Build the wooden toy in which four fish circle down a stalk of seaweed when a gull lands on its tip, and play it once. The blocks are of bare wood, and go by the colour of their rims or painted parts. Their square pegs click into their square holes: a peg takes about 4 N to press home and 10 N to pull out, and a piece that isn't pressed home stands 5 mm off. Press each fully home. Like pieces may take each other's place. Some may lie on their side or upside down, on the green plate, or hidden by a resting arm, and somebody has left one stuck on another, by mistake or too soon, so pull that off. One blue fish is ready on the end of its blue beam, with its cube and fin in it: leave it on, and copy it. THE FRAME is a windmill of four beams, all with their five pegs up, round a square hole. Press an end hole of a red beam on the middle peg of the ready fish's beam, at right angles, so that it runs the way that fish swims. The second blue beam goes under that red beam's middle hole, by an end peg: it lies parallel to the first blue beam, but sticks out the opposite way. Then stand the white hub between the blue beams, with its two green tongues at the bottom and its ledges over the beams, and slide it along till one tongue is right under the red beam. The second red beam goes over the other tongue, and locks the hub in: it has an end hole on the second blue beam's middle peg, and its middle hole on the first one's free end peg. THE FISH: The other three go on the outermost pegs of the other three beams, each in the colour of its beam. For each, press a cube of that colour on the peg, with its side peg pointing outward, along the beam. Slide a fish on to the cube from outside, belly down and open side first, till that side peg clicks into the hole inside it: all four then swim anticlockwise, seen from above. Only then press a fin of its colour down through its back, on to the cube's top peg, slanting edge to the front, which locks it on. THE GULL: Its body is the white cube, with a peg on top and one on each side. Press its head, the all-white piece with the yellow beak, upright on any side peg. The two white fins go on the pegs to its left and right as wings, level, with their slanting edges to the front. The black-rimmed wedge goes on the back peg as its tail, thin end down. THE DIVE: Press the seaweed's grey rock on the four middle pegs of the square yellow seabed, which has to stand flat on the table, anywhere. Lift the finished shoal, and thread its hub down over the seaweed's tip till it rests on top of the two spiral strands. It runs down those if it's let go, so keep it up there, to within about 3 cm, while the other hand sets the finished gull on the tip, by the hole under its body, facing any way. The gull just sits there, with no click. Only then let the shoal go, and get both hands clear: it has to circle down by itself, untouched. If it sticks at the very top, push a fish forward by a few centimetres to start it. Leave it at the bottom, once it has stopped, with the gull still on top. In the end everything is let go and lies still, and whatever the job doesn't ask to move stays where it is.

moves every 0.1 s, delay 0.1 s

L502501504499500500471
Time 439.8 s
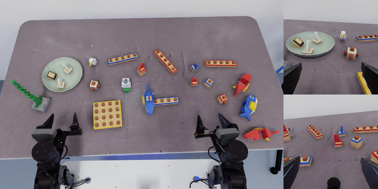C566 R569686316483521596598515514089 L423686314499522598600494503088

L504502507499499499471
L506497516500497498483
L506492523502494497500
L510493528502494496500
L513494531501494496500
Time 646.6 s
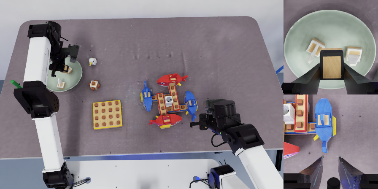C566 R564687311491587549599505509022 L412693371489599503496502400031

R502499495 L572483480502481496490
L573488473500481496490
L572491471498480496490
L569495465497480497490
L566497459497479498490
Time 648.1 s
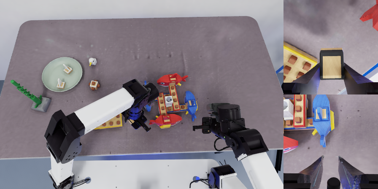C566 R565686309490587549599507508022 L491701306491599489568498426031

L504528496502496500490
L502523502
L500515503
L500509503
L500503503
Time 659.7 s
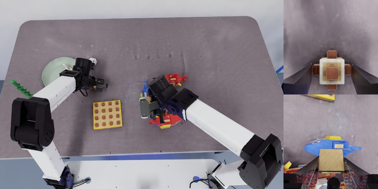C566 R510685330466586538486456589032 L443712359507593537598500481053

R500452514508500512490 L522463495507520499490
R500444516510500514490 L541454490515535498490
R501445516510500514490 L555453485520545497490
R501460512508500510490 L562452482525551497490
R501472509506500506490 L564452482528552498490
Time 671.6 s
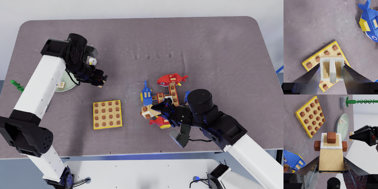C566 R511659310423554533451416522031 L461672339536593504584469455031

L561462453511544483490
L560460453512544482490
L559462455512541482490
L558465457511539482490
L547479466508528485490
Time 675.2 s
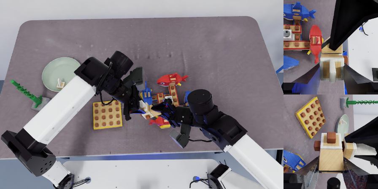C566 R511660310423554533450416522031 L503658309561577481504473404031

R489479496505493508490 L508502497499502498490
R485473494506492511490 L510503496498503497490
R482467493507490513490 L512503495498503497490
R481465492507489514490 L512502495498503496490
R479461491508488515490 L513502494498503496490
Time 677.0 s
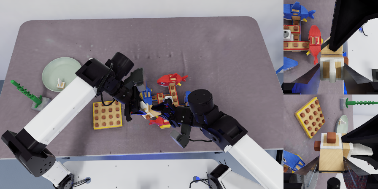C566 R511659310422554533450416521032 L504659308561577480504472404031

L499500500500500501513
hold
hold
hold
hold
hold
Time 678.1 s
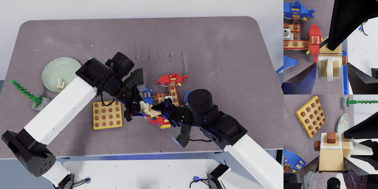C566 R511660310423555533450416522032 L503658308560577480505472404044

L476483507499498501500
L462493516499492505511
L453505521499487508511
L444519528498481512507
L440528530498478513500
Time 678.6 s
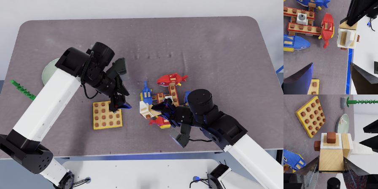C566 R511660310423555533450416522032 L487656316557582488520472406054

L438533531497476514500
L439532532497476513500
L439531532497476513500
L439532532496475513500
L439533532496475513500
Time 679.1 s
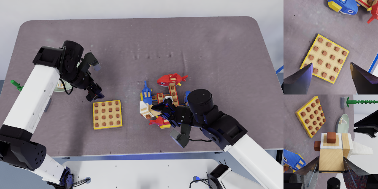C566 R511660310423555533450416522032 L458671331539592501559476423055

L438533532495475513500
L438532531495476513500
L438531531495476513500
L439530531495475512500
L439531530495475512500
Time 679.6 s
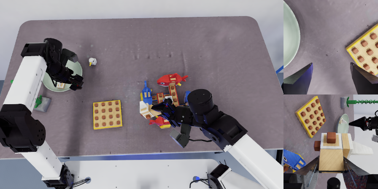C566 R511660310423555533450416522032 L428686346518598504588486455055

L441530528495477512500
L444528527495478511500
L459520521496484508500
L473514513497489505500
L489506504498495502500
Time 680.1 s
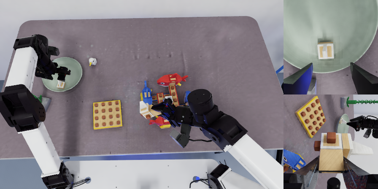C566 R511660310423555533450416522032 L404699358501600500599499486055

L496503500
L499501499
hold
L500502499
L500502499
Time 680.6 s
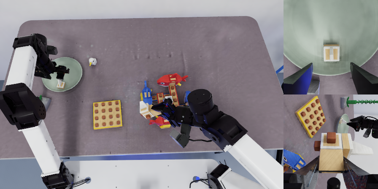C566 R511660310423555533450416522032 L402699359500600500599500489055

L500502499
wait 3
L500506500
L499511502
L499520503
L498527503
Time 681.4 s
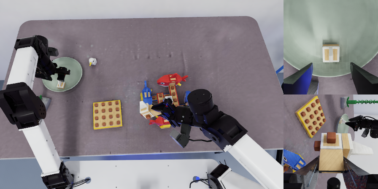C566 R511660310423555533450416522032 L402703359501600498599499489055

L499526502
L499522502
L499514502
L499509502501499500500
L499504502501499500460
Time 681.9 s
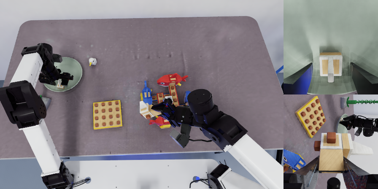C566 R511660310423555533450416522032 L402713358501600498599499489055

L499502502501499500460
L499500502501500500460
L499499501501500500470
L499499501500500500470
L499499501500500500470
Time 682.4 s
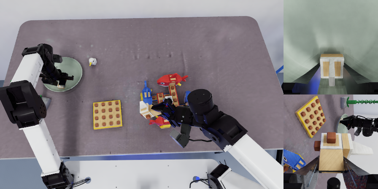C566 R511660310423555533450416522032 L402714358501600498599499490030

hold
hold
hold
hold
hold
hold
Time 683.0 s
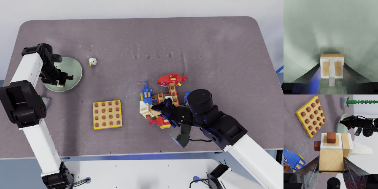C566 R511660310423555533450416522032 L402713359501600498599499490030

hold
R503500505494505502490 L500495500
R505499510488509504490 L500490500
R510500524478519509490 L510480502504506500490
R513501535470527512490 L520471504508511499490
R517502543465533515490 L542465508517522498490
R518501546463536517490 L560467510522530497490
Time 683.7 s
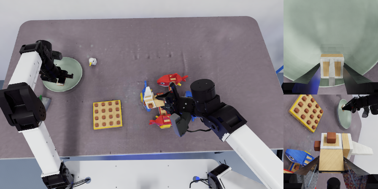C566 R515660321426556538469423555031 L406706359501600504598500482030

R518502546463537518490 L571468511526536498490
R518502546464537519490 L573468512527538498490
R519502546465537521490 L572467511528538499490
R519502547465538521490 L573466511529538499490
R518502546466538522490 L574465510530538499490
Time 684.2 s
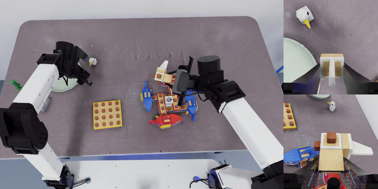C566 R524660344435560547531465588031 L439691361515592537574514434031

R518503546467539522490 L574464509531538499490
R519503545470537521490 L575464508532537500490
R519503543473535520490 L575463507533536500490
R514502532481526515490 L575462506534536500490
R509503522487518509490 L574461505535535500490
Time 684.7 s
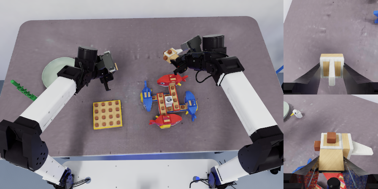C566 R532661365443564552577519561031 L473677364544569557527550418031

R505502511494509504490 L575461504536534499490
R503502505498504501490 L574463503536533499490
R502502502 L571464503535530498490
R501502502 L568465503534527498490
R501502502 L555476506525519498490
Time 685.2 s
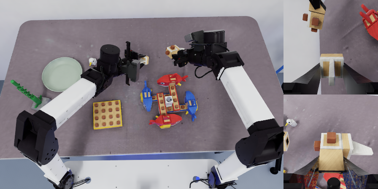C566 R534661369445564553582529550031 L507664366574539555492586450030

R502502502 L543486507516512498490
R501501502 L526494507508506498490
L516498505503503498490
L507497502
L503496500
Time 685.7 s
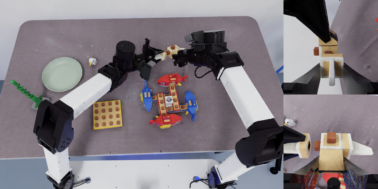C566 R534661369446565554582528550031 L522661369582529549487593467030

L502495499
L502495499
L502495499
L502495499
L502496499
L501497499
hold
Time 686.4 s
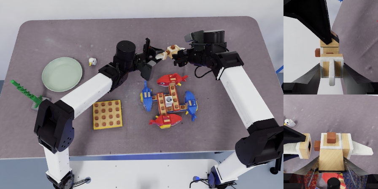C566 R534661369446565554582528550031 L522660369583528549488594468030

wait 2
L501499500501500501490
L501498501
L502500502
L503502503
L504505503
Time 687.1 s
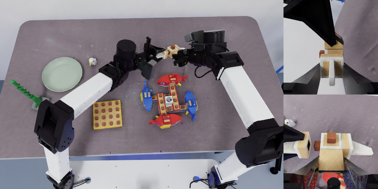C566 R534661369446565554582528550032 L523658369583526549488594469031

L504507504
L504507504
L504506504
L503506503
L502505503500499501490
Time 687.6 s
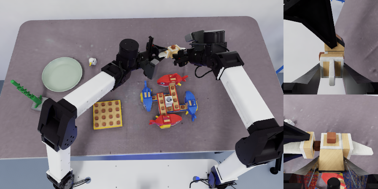C566 R534661370446565554583527549032 L525659370583527549488594469031

L501505502
R498500499 L501504502
R498499499 L500504502
R498499499 L500504502
R498500499 L500504502
R498499499 L500504502
R498499498 L500504502
R498499498 L500503501
R497499498 L499503501
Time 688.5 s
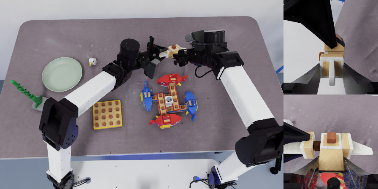C566 R535662370447565555583527548032 L526659371583527549488594469031

R498499498 L499503501
R497499498 L499502500
R498499498 L500502500
R498499498 L500502500
R498499498 L499502500
R498499499
R498499499
R498499499
R498499498
R498499499 L496500498
R498499499 L492498496
R499498500 L491497495
R502499502 L492496495
R504500503501502498490 L496493496
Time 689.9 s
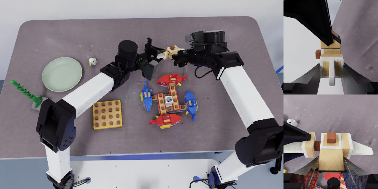C566 R533661369444564552581530550032 L523661370582528550487594468031

R506501504501503497490 L499492497
R507501505501503497490 L501493498
R507502504501503497490 L501493498
R506503504500503497490 L501492498502502499490
R505504503500502498490 L501493498502502499490
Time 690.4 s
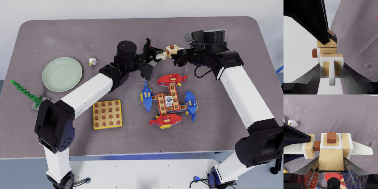C566 R533660369444564553581529551032 L522661370581529550487594468031

R504503501 L501494498
R502503501 L501495499
R501502501 L500496500
L500498500
hold
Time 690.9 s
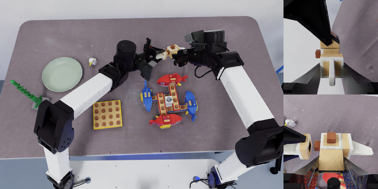C566 R534661369446564554582528550032 L522659369582528549487594469031

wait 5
L500501501
L500502501
L501503502499499499490
L502504503
L504505503
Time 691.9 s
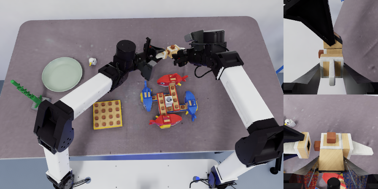C566 R534661369446564554582528550032 L523659369583527550488595470031

L505506504
L506504504
L506503504
L505503503
L504503502
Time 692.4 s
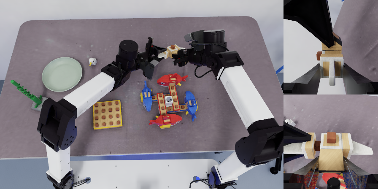C566 R534661370446564554582528550032 L525660371583526550488595470031

L502503502
L501503501
L501503501
L501503501
L501503501
L501502500
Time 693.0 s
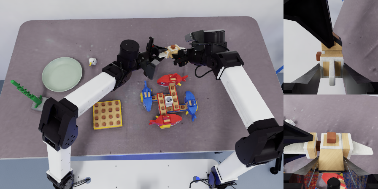C566 R534661370446565554582528550032 L525660371583526550488594469031

hold
hold
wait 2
R495498497500498502490 L503502497500502500490
R490496495500496503490 L506502494500504500490
R483492491500492506490 L511502489500506499490
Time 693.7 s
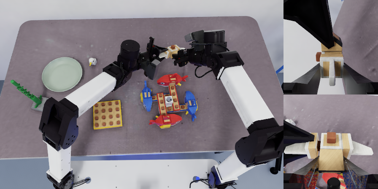C566 R534661369446565553582528550032 L526660371582527550488594469031

R474487487501489509490 L515502485499508499490
R466484483501485511490 L520502481499511498490
R459480479501482514490 L525502476499513498490
R455478477501480515490 L526502473499514498490
R450476474502478516490 L528502471499515498490
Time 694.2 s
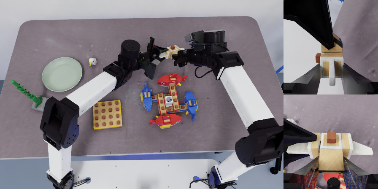C566 R534661369445565553582529550032 L526661371583527549488594468030

R450476474502478516490 L527502471499515498490
R452477475501479516490 L527502471499514498490
R451476475501479516490 L526501471499514498490
R451476475501479516490 L526501471499514498490
R452476475501479516490 L526502471499514498490
R451477475501479516490 L526502471499514498490
R451477475501479516490 L526501471499514498490
R451476475501479516490 L526501471499514498490
R481491489500492506490 L511501488500506499490
R511505504500505496490 L495499505501497500490
R507504503500504497490 L497499503500498500515
R504502502500502498490 L499500501500499500515
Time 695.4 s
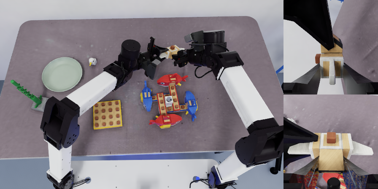C566 R534662369445565553582528551031 L526661371583527549488594468031

R503500502 L500499499501500500513
hold
L500498500
L500498500
L500498500
L499498500
hold
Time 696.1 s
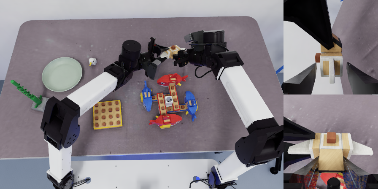C566 R535662370447566554583527549031 L527661371582527550488594468044

hold
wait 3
L496499497
L493498495
L479498492496498499500
L467500489492496499500
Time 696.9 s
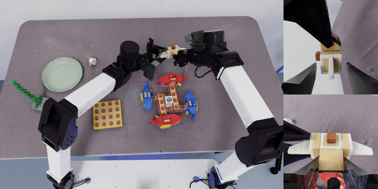C566 R535662370447566554583527549031 L524661370582528550488594468044

L451511497480486498508
L443522503469478496508
L435535512460469495505
L431541516457465493500
L430542517458462492500
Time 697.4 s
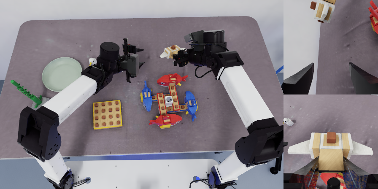C566 R535662370447566554583527549031 L499668371567545559508575434052

L431540516459460492500
L432538516462458492500
L432539514464456492500
L431540514466455492500
L432539514468454493500
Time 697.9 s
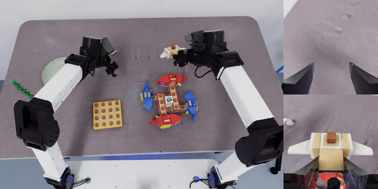C566 R535662370447566554583527549031 L466685380534575557563527427052

L435536513472455494500
L438534512474457495500
L455525510482468497500
L469518507488479498500
L487508503494490499500
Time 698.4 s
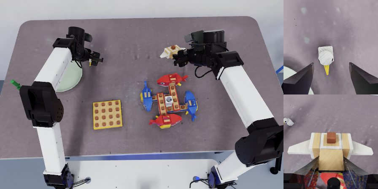C566 R535662370447566554583527549031 L438699388510591540596501474052

L498504500497497500500
L501502498
L501502499
L500502500
hold
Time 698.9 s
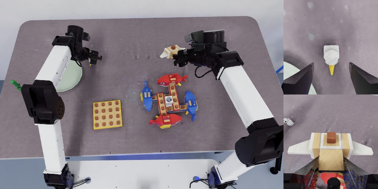C566 R535662370447566554583527549031 L437700388508592537598500478052

hold
hold
hold
hold
L501505502501499500500
L501509505
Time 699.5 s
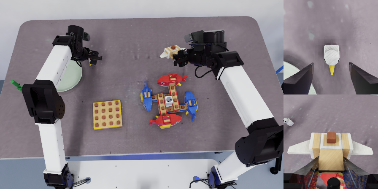C566 R535662370447566554583527549031 L437701388508593537598500479052

L502518510
L502525512
L502524512
L502520510
L501512508
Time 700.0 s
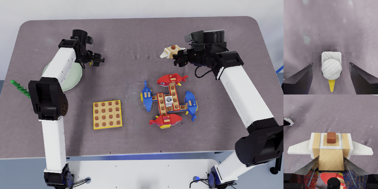C566 R535662370447566554583527549032 L438710391508593536598500479052

L501507506
L500503504501500500460
L500500503501500500460
L500499502501500500461
L500500502501500500473
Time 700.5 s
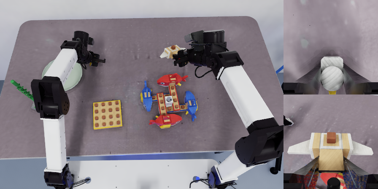C566 R535662370447566554583527549032 L438713393508593537598500479028

L500500502501500500473
L500500501500500500473
hold
hold
hold
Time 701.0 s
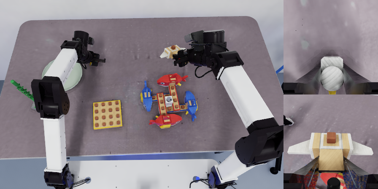C566 R535662370447566554583527549032 L438713393508593537598500479028

hold
R493499489503492497490 L500494499
R485498479507484495490 L501490498
R469496458513470490490 L508478491500508500490
R458493444519459487490 L516466484500516500490
R452493437522454487490 L531458471501530499490
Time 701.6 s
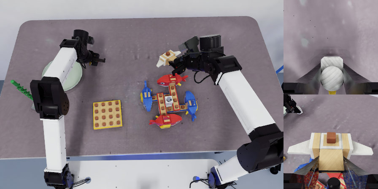C566 R528662360441566547570513570031 L439709391509593536597501475028

R454494437522454489490 L542459459501540499490
R466496451517466493490 L550461450502546498490
R476497465511476496490 L551461448503548498490
R489498482505488498490 L551461447505548497490
R496499492501496500490 L549461447506547496490
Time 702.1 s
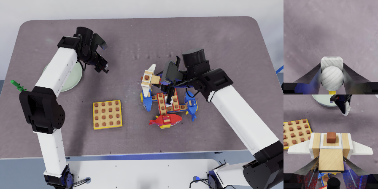C566 R511660338429565528524484596031 L459689372531591527564501423028

R498497496 L549461446507547495490
R498497497 L549460446508547494490
R499497497 L548461448509543493490
R499497497 L547462451509540491490
R498498497 L541469462507529493490
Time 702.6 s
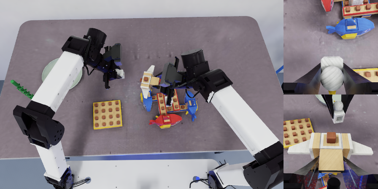C566 R511660337429565527522483596032 L481671350551586509500511401028

R499499498 L536477471504519494490
L524487483502509497490
L515492490500504498490
L506495495
L503498497
